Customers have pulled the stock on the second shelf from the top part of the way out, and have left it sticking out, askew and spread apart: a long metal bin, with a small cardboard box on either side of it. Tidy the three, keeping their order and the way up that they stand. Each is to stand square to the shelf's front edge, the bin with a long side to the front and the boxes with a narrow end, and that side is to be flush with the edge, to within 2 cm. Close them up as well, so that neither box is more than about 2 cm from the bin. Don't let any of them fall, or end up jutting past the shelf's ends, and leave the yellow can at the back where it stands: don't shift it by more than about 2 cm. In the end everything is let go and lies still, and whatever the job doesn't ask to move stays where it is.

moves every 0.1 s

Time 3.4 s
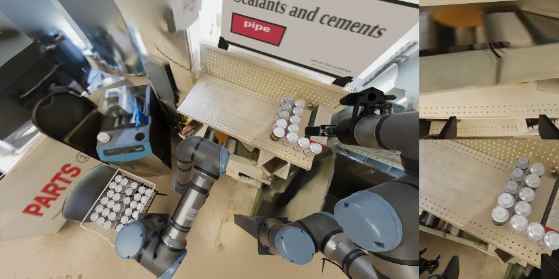C566 R595619315500588547600500500088 L515776326530571564590500457088

L502505499
L501503500
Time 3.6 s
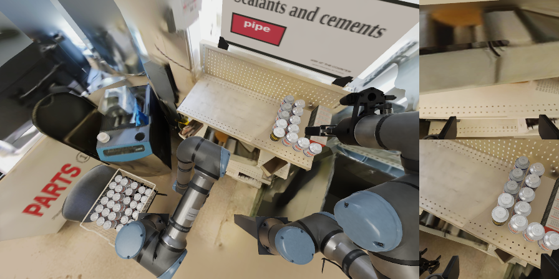C566 R595619315500588547600500500088 L515777326531571564590500457088

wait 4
L501505503
L503510507
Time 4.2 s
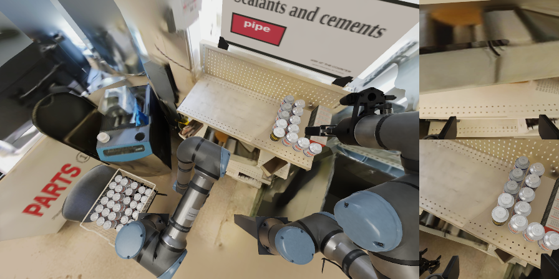C566 R595619315500588547600500500088 L515777326531571564590500457088

L507523518
L511535527
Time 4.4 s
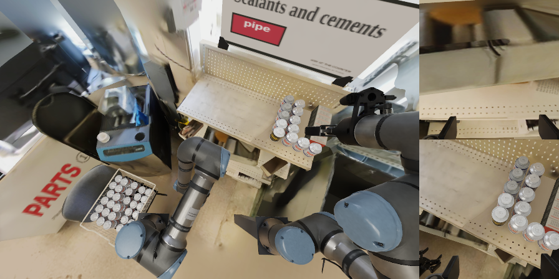C566 R595619315500588547600500500088 L516780328531571564590500457088

L515538537
L518537544
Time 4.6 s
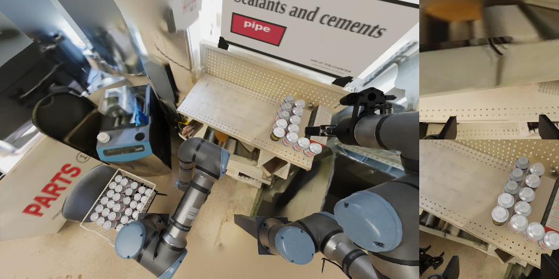C566 R595619315500588547600500500088 L517784332531571564590500457088

L518527541
L516517536
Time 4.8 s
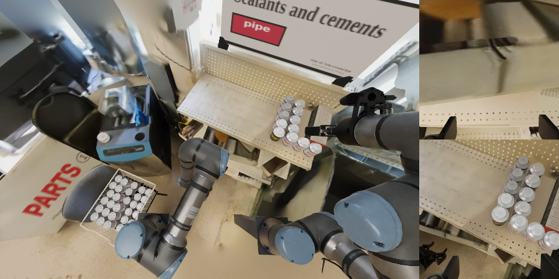C566 R595619315500588547600500500088 L520788337531571564590500457088

L513510529
L511505524
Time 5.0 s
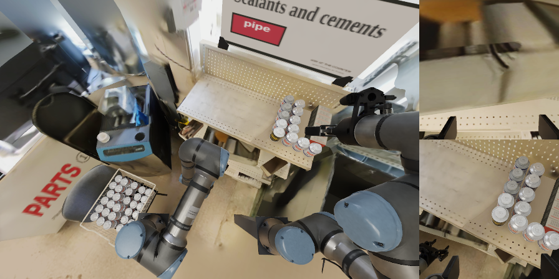C566 R595619315500588547600500500088 L521789341531571564590500457088

L510502522
L511500523
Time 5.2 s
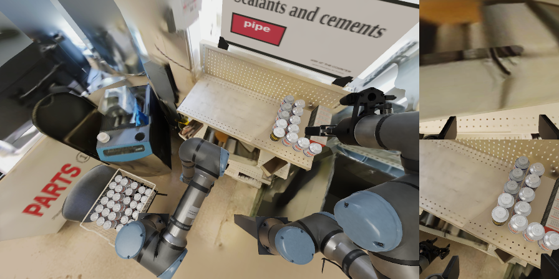C566 R595619315500588547600500500088 L522790343530571564590500457088

L512498526
L514498528
